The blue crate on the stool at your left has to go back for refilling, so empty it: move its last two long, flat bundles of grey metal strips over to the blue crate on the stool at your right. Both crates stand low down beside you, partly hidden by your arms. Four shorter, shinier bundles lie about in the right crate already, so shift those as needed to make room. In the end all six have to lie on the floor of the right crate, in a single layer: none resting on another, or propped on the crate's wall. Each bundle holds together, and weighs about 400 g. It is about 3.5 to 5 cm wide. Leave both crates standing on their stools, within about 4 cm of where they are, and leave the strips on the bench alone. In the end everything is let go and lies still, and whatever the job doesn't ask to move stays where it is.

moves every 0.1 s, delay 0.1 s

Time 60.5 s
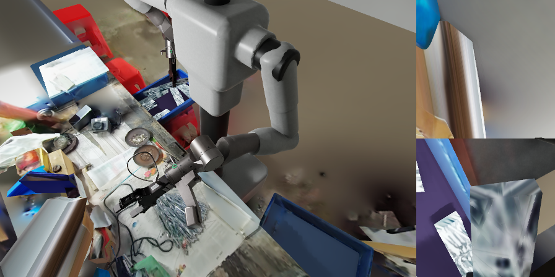C553 R454712506497590456540461417037e415586518 L444650307418531452473405484070e565654374

R472544523518486515490
R467540508515486516490
R472528498509490513490
R478517497506494510490
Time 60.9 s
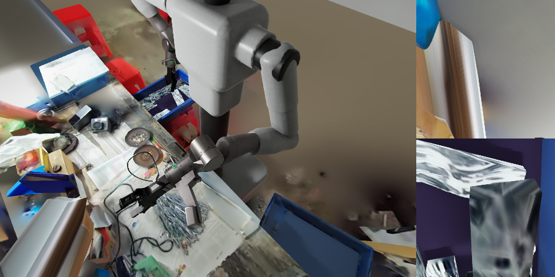C553 R445729516485597479562493422037e423590526 L444650307418531452473405484070e564654374

R489508498503497505490
R496502499
hold
R499500502
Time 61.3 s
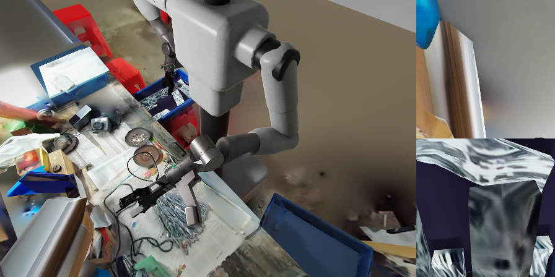C553 R441732515479596482565500424037e426592528 L444650307418531452473405484070e564654374

R499500502
R499500502
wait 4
R500513500
R500526500
R492531493
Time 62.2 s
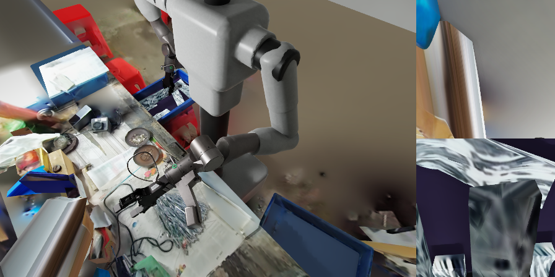C553 R441735516480597483566500425037e428594529 L444650307418531452473405484070e564654374

R484531486
R471520475
R462509467
R465508469
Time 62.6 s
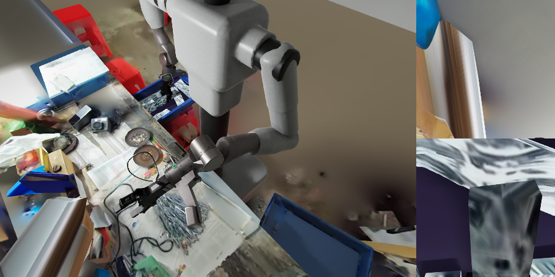C553 R435745511481597483566500424037e435602531 L444650307418531452473405484070e564654374

R473512475
R487517487
R494519494
R499515498
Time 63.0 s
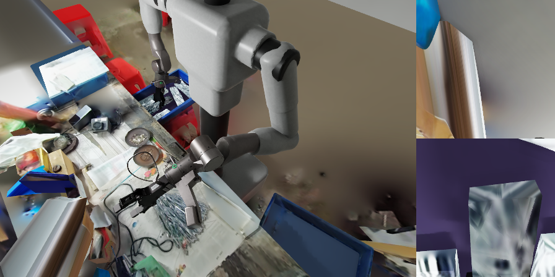C553 R426751503480596482566500425037e436607530 L444650307418531452473405484070e564654374

R500509498
R499504498499500500514
R499502498499500500508
R500501499500500501506
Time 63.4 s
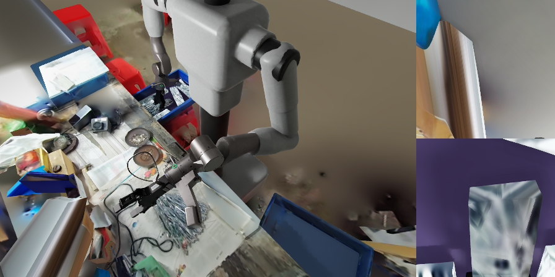C553 R426754503480596482565500424041e439610530 L444650307418531452473405484070e564654374

hold
R502487499
R502474499
R503457505501499499500
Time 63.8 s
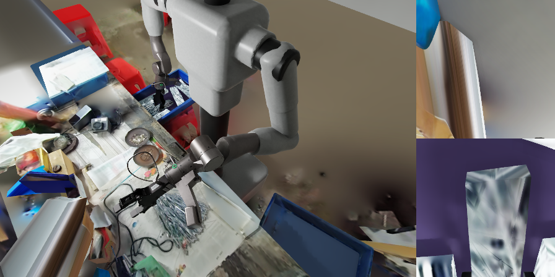C553 R426751502479596482565500424045e436607529 L444650307418531452473405484070e564654374

R505445508
R510438516503496497514
R515437523504495495514
R516445524504496495517
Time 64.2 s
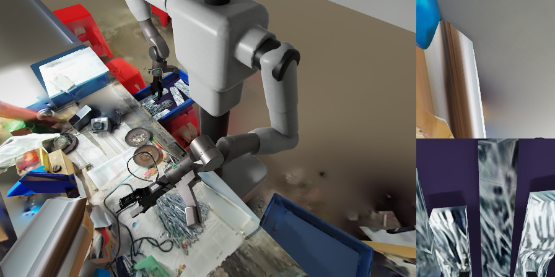C553 R426728505480596482566500425053e419588522 L444650307418531452473405484070e564654374

R515452522504496496510
R511465516503497497509e478482465
R507476512503498498505e487489476
R505488506
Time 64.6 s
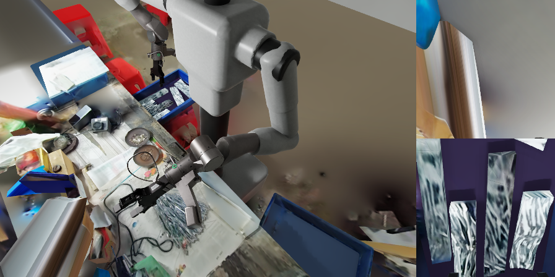C553 R430711512484598485569500427068e406576506 L444650307418531452473405484070e564654374

R503496503
hold
hold
hold
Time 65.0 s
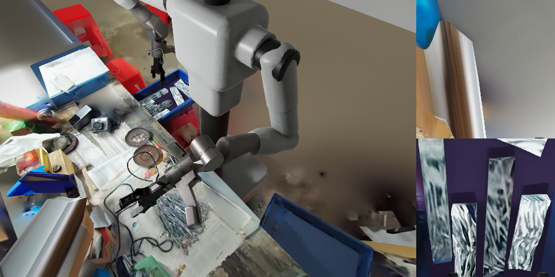C553 R431709513485598486569500428069e405575504 L444650307418531452473405484070e564654374

hold
hold
hold
hold
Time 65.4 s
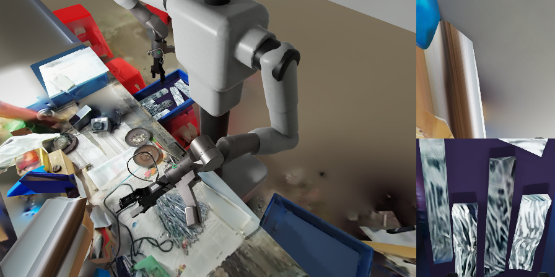C553 R431709513485598486569500428069e405575504 L444650307418531452473405484070e564654374

hold
hold
hold
hold
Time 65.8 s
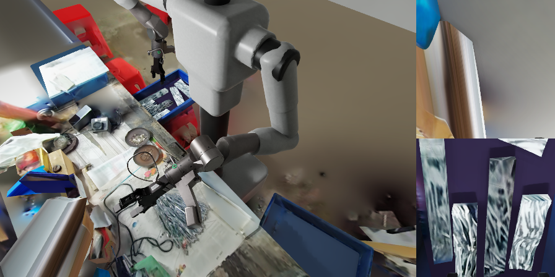C553 R431709513485598486569500428069e405575504 L444650307418531452473405484070e564654374

hold
hold
hold
hold
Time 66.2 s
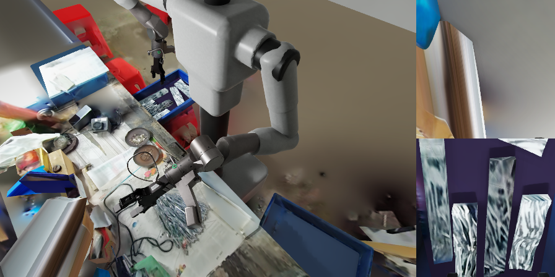C553 R431709513485598486569500428069e405575504 L444650307418531452473405484070e564654374

done
